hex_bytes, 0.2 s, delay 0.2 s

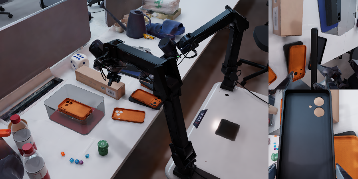R 51 713 955, -76 62 -18, 40 67 63, 81. L -56 648 917, 20 74 65, 36 -67 65, 46. Camera 853, 0 63 77, 100 0 0

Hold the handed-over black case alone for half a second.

80C8067FD8028108013BF7E481D80E7E67F57F67D0
